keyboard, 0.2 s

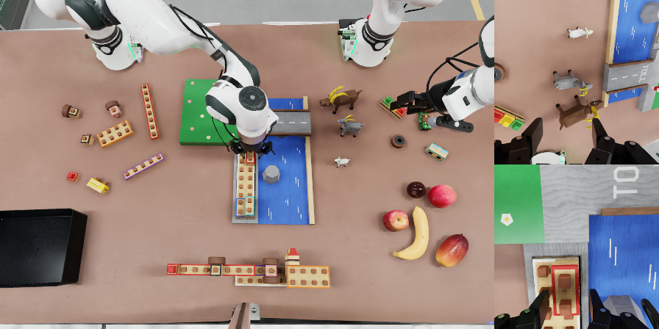R -1 983 379, 0 100 -4, 100 0 -2, 50. L 441 770 443, -34 90 28, -93 -36 2, 60. Camera 1047, -2 94 33, 100 2 0

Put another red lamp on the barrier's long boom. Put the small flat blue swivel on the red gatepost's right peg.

R> a4 r9 L> d11 f10 w11 l1 x1
